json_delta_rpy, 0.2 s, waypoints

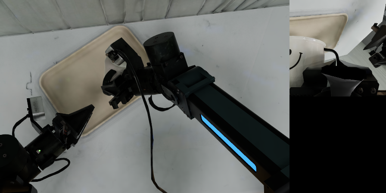R 467 76 132, 16 82 -54, -63 51 59, 7. L 404 115 164, 64 -73 -26, -7 28 -96, 37. Camera 260 9 759, 27 -3 -96, -11 -99 0

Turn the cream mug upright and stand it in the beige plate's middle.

{"right": {"position": {"x": 9.9, "y": -1.1, "z": 45.0}, "rotation": {"roll": 4.6, "pitch": 16.1, "yaw": -7.0}, "grip": 0.00}, "left": {"position": {"x": -0.2, "y": -2.0, "z": 0.0}, "rotation": {"roll": 4.4, "pitch": -5.5, "yaw": 0.6}, "grip": 0.45}}
